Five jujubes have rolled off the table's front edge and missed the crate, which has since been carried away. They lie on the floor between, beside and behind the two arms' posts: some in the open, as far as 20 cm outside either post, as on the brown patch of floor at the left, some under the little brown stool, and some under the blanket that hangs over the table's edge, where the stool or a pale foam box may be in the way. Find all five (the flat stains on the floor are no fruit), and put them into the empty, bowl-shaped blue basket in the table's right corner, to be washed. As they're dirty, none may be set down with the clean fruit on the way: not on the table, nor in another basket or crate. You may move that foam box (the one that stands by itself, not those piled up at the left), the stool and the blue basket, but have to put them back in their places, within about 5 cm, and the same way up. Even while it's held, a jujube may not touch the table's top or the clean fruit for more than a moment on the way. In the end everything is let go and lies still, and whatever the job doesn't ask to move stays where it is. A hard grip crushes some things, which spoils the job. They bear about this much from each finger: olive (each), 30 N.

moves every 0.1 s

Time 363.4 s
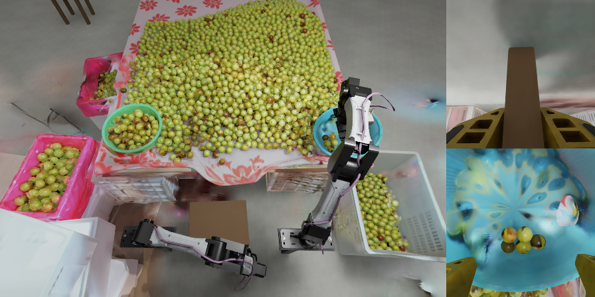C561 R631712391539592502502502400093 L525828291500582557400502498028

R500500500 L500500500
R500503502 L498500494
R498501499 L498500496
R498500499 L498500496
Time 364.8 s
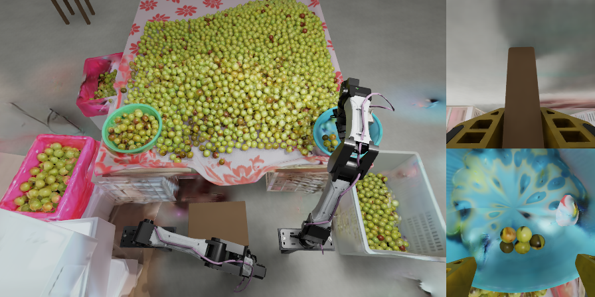C561 R631713391538592502502501400094 L524828289500582557400502497028

R500497500 L496486508506504505490
R500497500 L496486508506504505490
R500497499 L496486508506504505490
R500497499 L496486508506504505490
R500497499 L496486509506504505490
R500496500 L497486509506504505490
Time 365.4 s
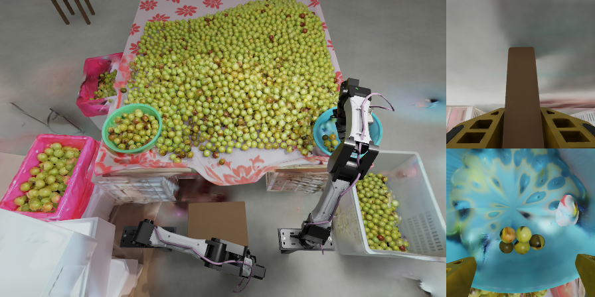C561 R631713391538592502502501400094 L523828289500582557400502498028

R500496500 L498487509506503505490
R500497500 L499487509506503505490
R500498500 L499488508505503505490
L499488507505503504490
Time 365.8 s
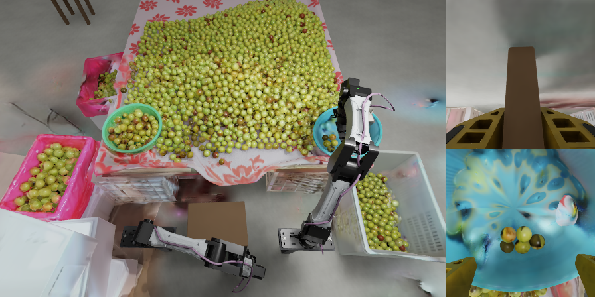C561 R631712391539592502502502400094 L523827289499582557400500497028

L501489507506503503490
L503490507506503502490
L505490507506503500490
L508491506505502498490
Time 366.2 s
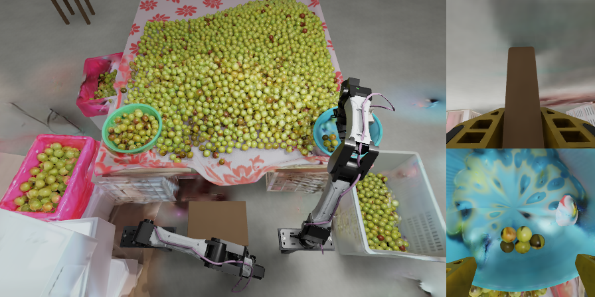C561 R631712391539592502502502400094 L520826289495582557400494499028

L510492505505502497490
L508494504504501497490
L506496503503501497490
L503499502
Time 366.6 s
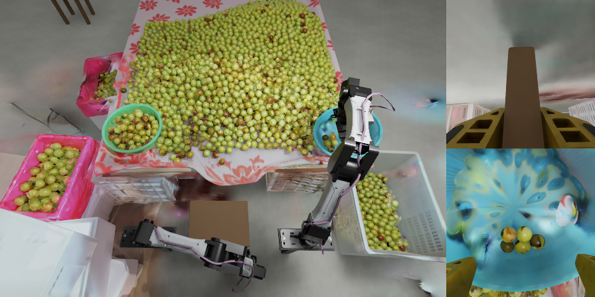C561 R631712391539592502502502400094 L522825290497580560400496501028

hold
hold
hold
hold
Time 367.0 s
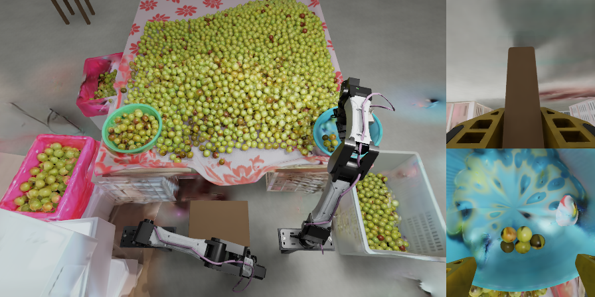C561 R631712391539592502502502400094 L523824290498579561400497501028

hold
hold
hold
hold
